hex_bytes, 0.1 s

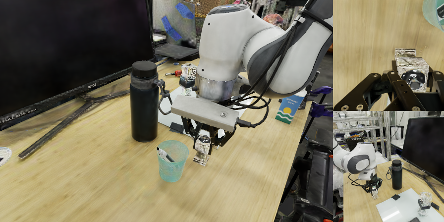R 121 403 441, 0 100 0, -88 0 48, 38. Camera 454, 3 55 83, 100 -5 0

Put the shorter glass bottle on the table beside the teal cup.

800800800800800800E81
